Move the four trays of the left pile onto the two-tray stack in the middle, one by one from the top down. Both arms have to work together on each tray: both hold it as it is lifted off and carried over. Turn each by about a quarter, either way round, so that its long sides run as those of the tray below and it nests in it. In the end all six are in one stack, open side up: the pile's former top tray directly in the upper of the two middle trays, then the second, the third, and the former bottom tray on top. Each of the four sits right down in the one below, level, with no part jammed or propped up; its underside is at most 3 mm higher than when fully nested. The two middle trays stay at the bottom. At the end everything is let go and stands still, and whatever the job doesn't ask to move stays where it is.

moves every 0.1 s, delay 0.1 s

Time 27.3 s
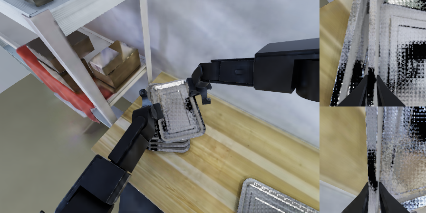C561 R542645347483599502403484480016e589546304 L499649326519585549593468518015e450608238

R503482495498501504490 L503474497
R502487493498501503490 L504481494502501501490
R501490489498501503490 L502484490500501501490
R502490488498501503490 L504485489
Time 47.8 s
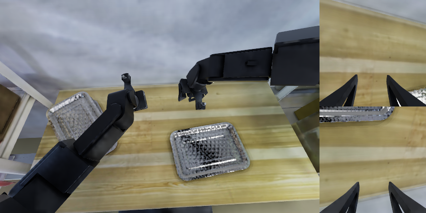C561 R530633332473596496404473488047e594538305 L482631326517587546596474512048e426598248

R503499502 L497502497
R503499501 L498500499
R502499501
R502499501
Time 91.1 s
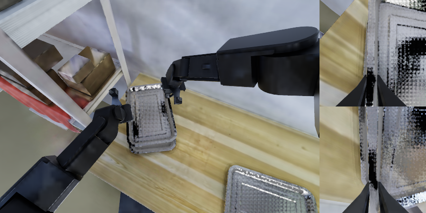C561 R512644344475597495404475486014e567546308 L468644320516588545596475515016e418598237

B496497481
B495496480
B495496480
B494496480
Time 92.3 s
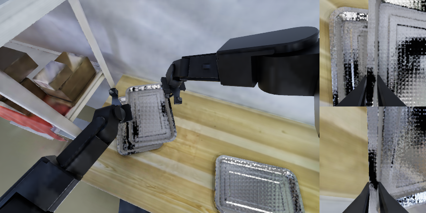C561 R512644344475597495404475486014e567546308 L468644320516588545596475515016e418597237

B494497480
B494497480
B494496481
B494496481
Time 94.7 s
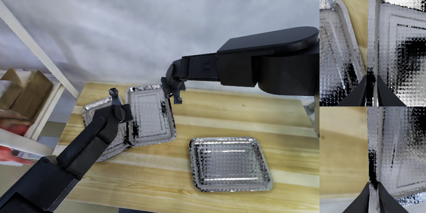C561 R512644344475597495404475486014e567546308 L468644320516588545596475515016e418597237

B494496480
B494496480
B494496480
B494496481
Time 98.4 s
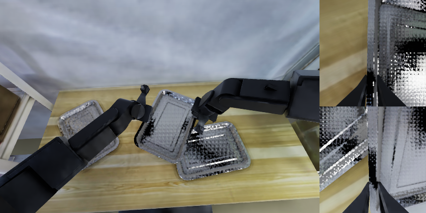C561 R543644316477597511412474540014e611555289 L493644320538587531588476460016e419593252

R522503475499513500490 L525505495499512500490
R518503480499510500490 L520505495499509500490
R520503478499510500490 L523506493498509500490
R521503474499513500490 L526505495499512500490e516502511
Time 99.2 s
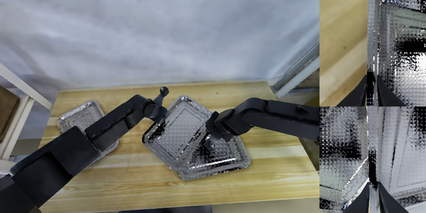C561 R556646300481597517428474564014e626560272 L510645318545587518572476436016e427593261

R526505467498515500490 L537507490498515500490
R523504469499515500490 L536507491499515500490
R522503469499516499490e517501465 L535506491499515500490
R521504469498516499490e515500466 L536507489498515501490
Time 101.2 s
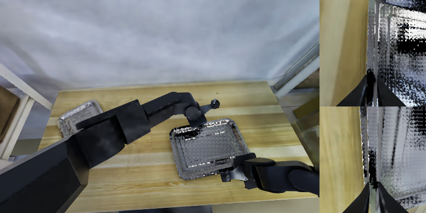C561 R576651267493597524481475595014e641559240 L550652309547587487520475405016e461585283

R504507497 L502506497
R503506498 L501504497
R502505498 L500504498
R502505498 L500504498
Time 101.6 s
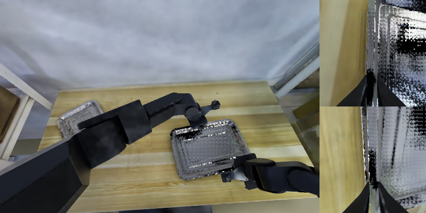C561 R577652266494597524481475595014e641559240 L551652309547587487520475405016e462585283

R501504498 L500504498
R501503499 L500503498
R501502499 L500502498
R501501499 L501502498
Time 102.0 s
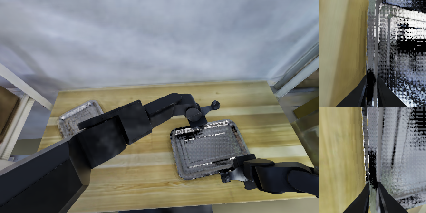C561 R577653266494597524481475595014e641560240 L551653309547587487520475405016e463585283

L501501498
L500501498
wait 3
R501501499501500500490 L500500499500501500490
R501502499502501499490 L501500499501501500490
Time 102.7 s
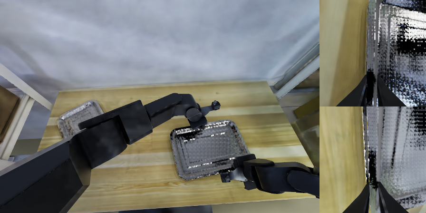C561 R577653266494597524481475595014e641560239 L551653309547587487520475405016e463585283

R502504499 L501502499
R502505499 L501504499501501499490
R503504500 L501503499
R502502499 L500502498
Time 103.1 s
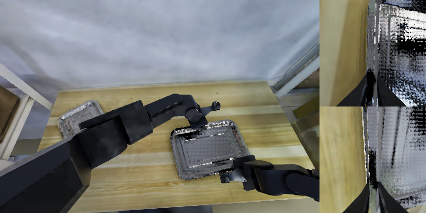C561 R577654266495596526482473595014e641561239 L552654309547587488519477405016e463585283

R502499500500500499536 L500499499500500500534
R502498500500500499536 L500497500500500500534
R501496500500500500528 L500495499500501500527
R501494500500500500509 L500494499500501500507
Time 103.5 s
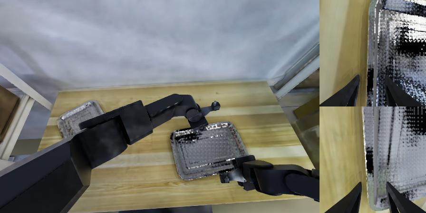C561 R577655266495596526482473595043e641561239 L551654309547588489520477405044e463585283

R502485500 L502482498
R501474500 L503472498
R498462507501496500500 L497462500499497497500
R498456514501493499500 L488458502499493499500
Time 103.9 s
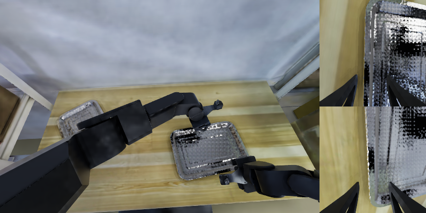C561 R576650264495597524481476595047e641560239 L551649309544589489521477405048e461585282

R488463526502490500500 L480466501500490499500
R483474530502487499500 L477478496499489499500
R481485530501487499500 L473490493498489500500e471509485
R472490530501486502500 L471493497499487501500
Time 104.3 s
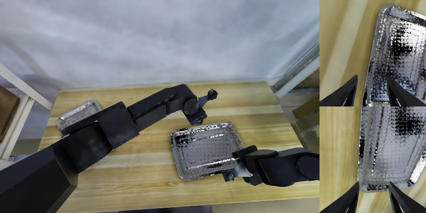C561 R572640270495598521465479591047e641556245 L542638311543590496538478410048e451587279

R474494529501486501500 L470494499499487501500
R480497528500487499500 L472495498499487500500
R480498528499487499500 L471497498499487501500
R479498529500487499500 L470497499500487501500
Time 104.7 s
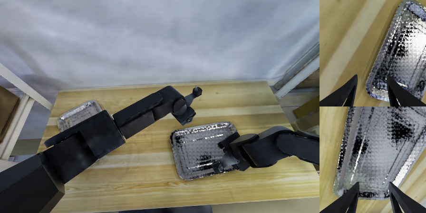C561 R562638279490598518446479582047e635561255 L530638312540592504557479421048e442590273

R479498529500487500500 L469497500500487500500
R479498528500486500500 L469498499500487500500
R481498530502486499500 L468499499500486500500
R480498530502486499500 L470498498500486499500
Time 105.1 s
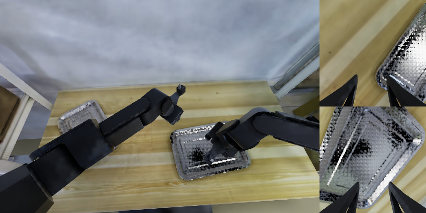C561 R552638287485598513431481569047e627563267 L517638314536593512573481435048e434592266

R480498528501486499500 L469497499500486500500e479500484
R481498530501486499500 L469497500500486500500e479499485
R481497530501486499500 L469497501502487499500
R481497529502486499500 L470499499501487498500
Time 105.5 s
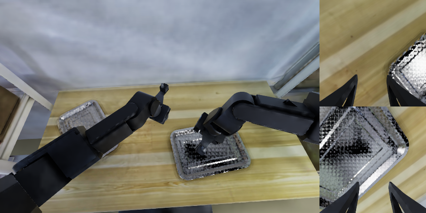C561 R543638296482598508417481553047e617562279 L505638315531593521586482453048e427593260

R481497529502486500500 L469500498500487499500
R482498528501486500500 L468498501502486499500
R483497530502486499500 L468497502502486498500
R482497530503486499500 L468498500501486498500
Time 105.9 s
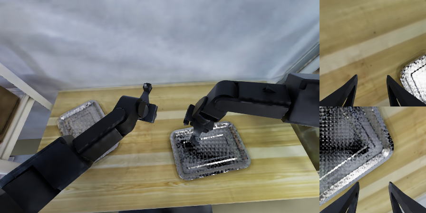C561 R534638304479598503408479533047e607556291 L492638316527592529594482472048e421594252

R482497529503485500500 L468498500502486497500
R483498529502486500500 L470498500502487497500
R486498529503487499500 L470499499501488497500
R488498528504489499500 L475498500502489497500
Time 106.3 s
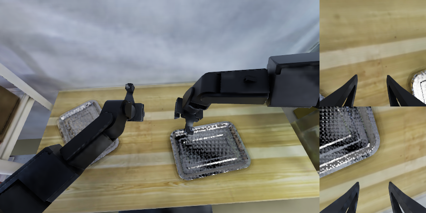C561 R524638312475597499404476512047e596549301 L479638317522590537598480491048e417595244

R492497522503492499500 L480498499501492498500
R495497519502494499500 L486499497500494497500
R496497518502494500500 L487498499501495497500
R496496517503495500500 L488498498501496498500
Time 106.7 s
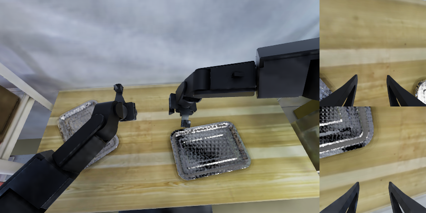C561 R519639318474597496403474499047e588545305 L472638318519589541597478503048e415595240

R497496515503497499500 L489499497500496498500
R497496513502497499500 L492499497500497498500
R497496513502496500500 L493499498500498499500
R498495514503497500500 L493498498500497498500
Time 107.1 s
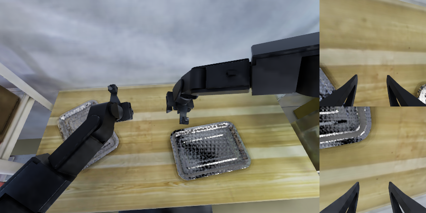C561 R516639320474596495404474494047e585544306 L468638318518588543597476508048e415595237

R499495514503497499500 L492498498501497498500e499501490
R498495512502497499500 L493499497
R499495510 L498499497
R501495509 L501498498
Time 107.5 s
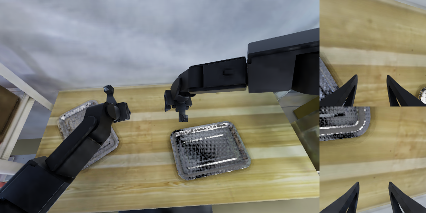C561 R515639322474596495404473490047e582543307 L465638318517588544596475512048e414596235

R503496508 L501497499
R503495508 L500498499
R502496506 L500498498
R501498503 L499499498
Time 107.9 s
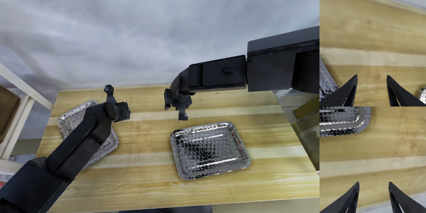C561 R515638324474597496404474489047e582542307 L465638318518588545596475511048e414596235

hold
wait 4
B500500506
B501501511
B503502516
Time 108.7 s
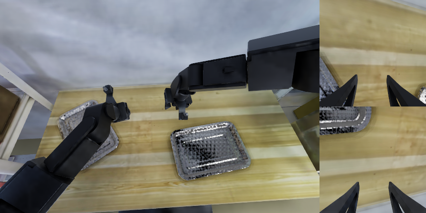C561 R515638324474597496404474489047e582542308 L465638318518588545596475511048e414595234

B504503519
B505504520
B505504520
B505504519
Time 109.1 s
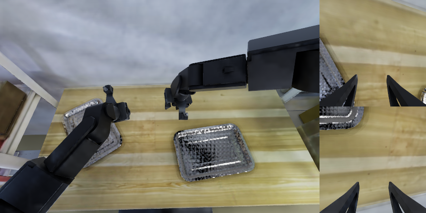C561 R515638324475597496404474489047e582542307 L465638318518588545596475511048e414595234

B506504519
B506504519
B506505519
B506505520
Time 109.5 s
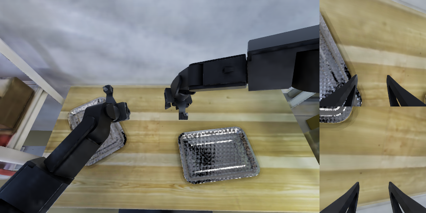C561 R515638324475597496404474489048e582542307 L465638318518588545596475511048e414595234

B506505520
B506504520
B506504519
B506504519
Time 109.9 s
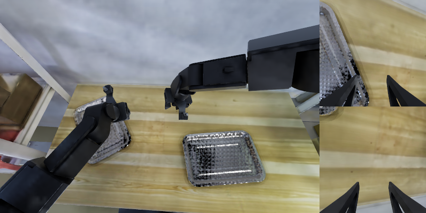C561 R515638324475597496404474489048e582542307 L465638318518588545596475511048e414595234

B506504519
B506504519
B506504519
B506505519
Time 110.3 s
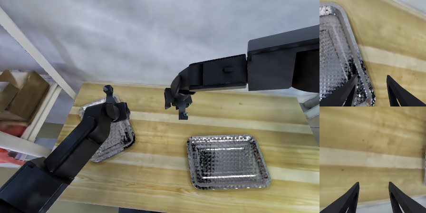C561 R515638324475597496404474489048e582542307 L465638318518588545596475511048e414595234

B506505519
B506505519
B506504520
B506504520
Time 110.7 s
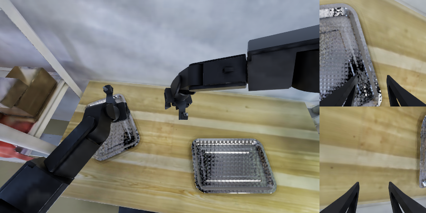C561 R515638324475597496404474489048e582542307 L465638318518588545596475511048e414595234

B506504519
B506504519
B506504519
B506504519
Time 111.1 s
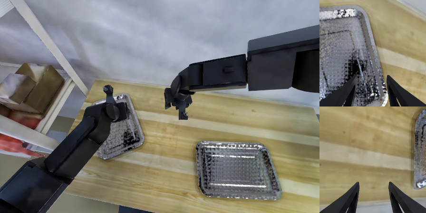C561 R515638324475597496404474489048e582542307 L465638318518588545596475511048e414595234

B506504520
B506504520
B506504520
B506504519
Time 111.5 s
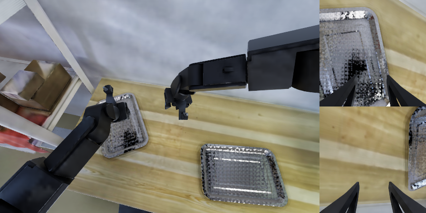C561 R515638324475597496404474489048e582542307 L465638318518588545596475511048e414595234

B506504519
B506504519
B506504519
B506504519
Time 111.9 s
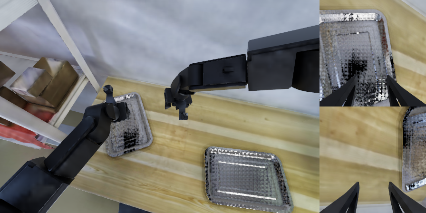C561 R515638324475597496404474489048e582542307 L465638318518588545596475511048e414595234

B506504520
B506504519
B506504519
B506504519
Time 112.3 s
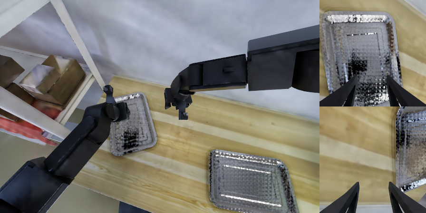C561 R515638324475597496404474489048e582542307 L465638318518588545596475511048e414595234

B506504519
B506504520
B506504520
B506504520
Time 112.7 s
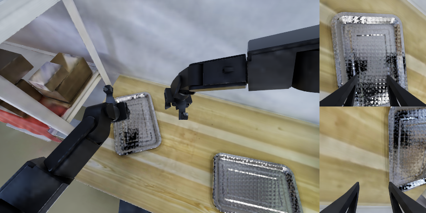C561 R515638324475597496404474489048e582542307 L465638318518588545596475511048e414595234

B506504520
B506504519
B506504519
B506504519
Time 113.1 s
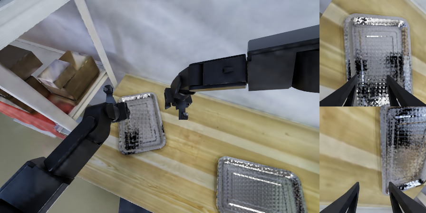C561 R515638324475597496404474489048e582542307 L465638318518588545596475511048e414595234

B506504519
B506504519
B506504519
B506504519
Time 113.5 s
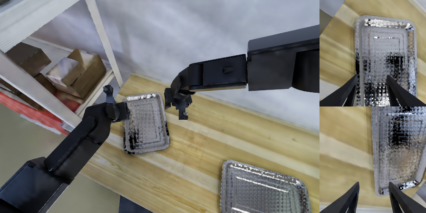C561 R515638324475597496404474489048e582542307 L465638318518588545596475511048e414595234

B505503514
B504502508
hold
hold
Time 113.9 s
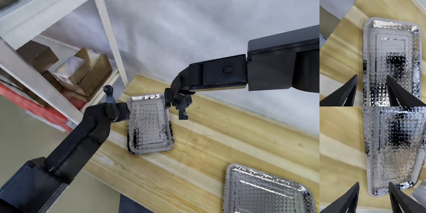C561 R515638324475597496404474489048e582542307 L465638318518588545596475511048e414595234

hold
hold
R498503509 L502504499
R495507518 L503507498
R492514529 L504514495
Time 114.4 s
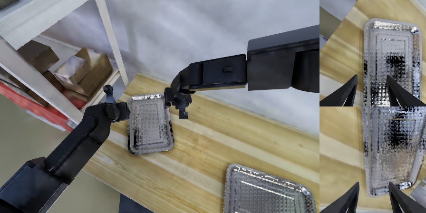C561 R515638326474596495404473489048e581542308 L465637318518587546596475511048e414596234

R489518531 L505520492499499500500
R493515521 L505518492
R499523512500501497500 L506522494
R499528507 L504525498
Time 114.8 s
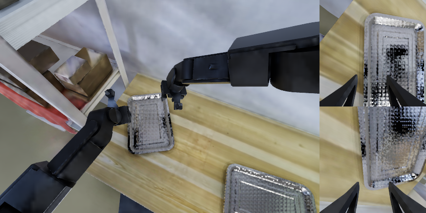C561 R512642337474596497404474488048e572544308 L466642317517587547596475511048e415597232

R497526505 L503525495
R498522500 L501524494497499500500
R499519499 L502521497
R500519497 L502520496
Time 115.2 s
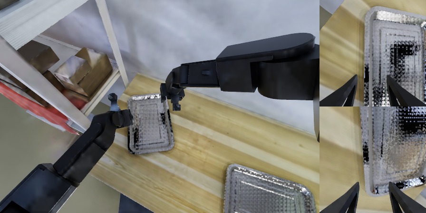C561 R511650340475597497404475488048e567549307 L466649317518587547596475511048e417598232

R497517495 L502517496
R497511495 L502512496
R497509496 L502511497
R497510495 L503511497
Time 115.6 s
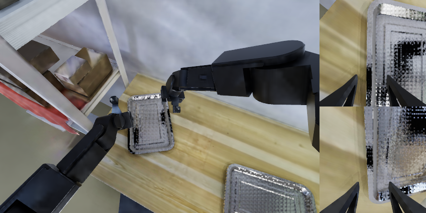C561 R512654340475597497404475489048e565552306 L466654317517587546596475511048e418599231

R497513494 L503512497
R496513493 L502512497
R496512495 L502512497
R496508496 L502509497
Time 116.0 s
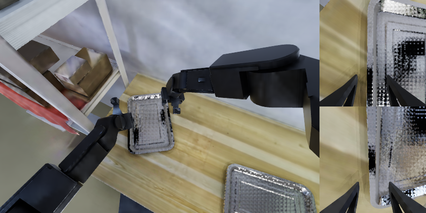C561 R512657340475597497404475489048e564554306 L466656317517587546596475511048e419599231

R497505495 L503506497
R496504495 L503503497
R496504494 L503503497
R496504495 L502503498
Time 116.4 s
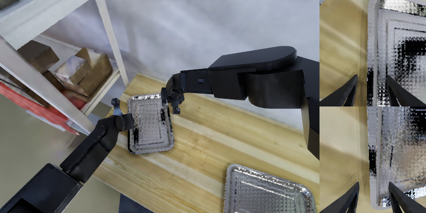C561 R512657340475597497404475489048e563554306 L467658317517587546596475511048e420599231

R496504494 L500502498
R497503495 L500501499
R498502497
hold
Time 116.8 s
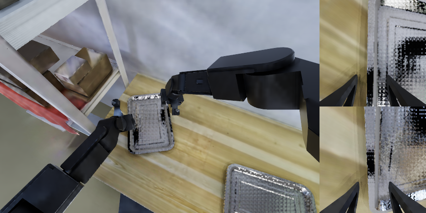C561 R511658339475597496404475489048e563555305 L467658316517587545596475512048e420599231

hold
hold
hold
hold
R500502500500500500486 L501501500500500500486
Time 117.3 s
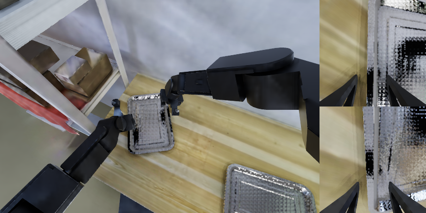C561 R511658338475597496404475488048e562555305 L467658316517587545596475512048e420599231

R500505500500500500486 L502502500500500500486
R500505500500500500482 L502502500500500500482
R499503500500500500490 L501502500500500500490
R500501501500500500490 L500502501500500500490
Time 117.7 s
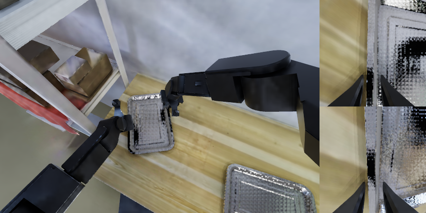C561 R511660338475597496404475488025e561556305 L467659316517587546596475512025e420600231

R500501501500500500495
R500501500500500500480 L501501500500500500481
R499501500500500500483 L501500501500500500483
R499494499500500500486 L500493501500500500486
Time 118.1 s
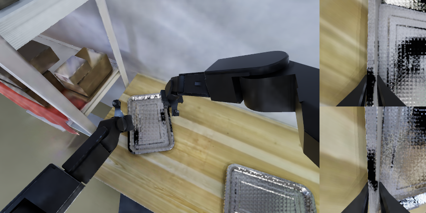C561 R511660339475597497404475488016e561556305 L467660316517587546596475512016e420600231

R499487499500500500486 L500486501500500500486
R500475500499500501486 L500474502501501500486
R499465501e523480507 L502463504
R499465503e523480506 L502461507504502501490
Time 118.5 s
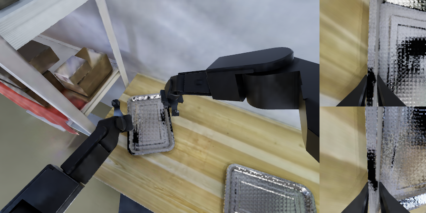C561 R511657337477597495403477488016e563554306 L467656315518589543596474514016e420599231

R498469504501500503490 L502465508504502501490
R500479504 L503478506503502500490
R500487504 L502486506504502501490
R500491504 L501490506503501501490
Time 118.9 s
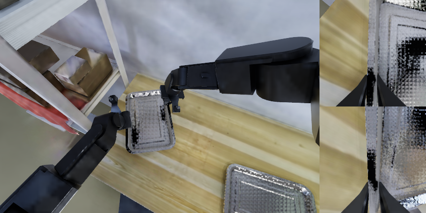C561 R511650337477597495404476488016e568550307 L467649314517589543596474514016e418598231

R500492504 L501490505503502501490
R500491504 L502490505503502501490
R501492504 L501491505
R501493503 L501492505
R500495503 L501495504
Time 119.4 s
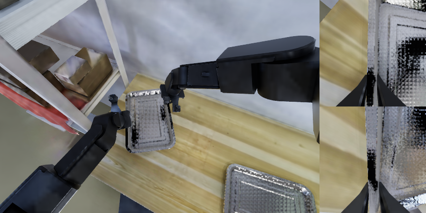C561 R511649338476597496404475488016e568549307 L467648315517588544596475513016e418598231

R500497502 L500496503
R500498501 L500498502
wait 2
B500499495
B499498489
B497498484
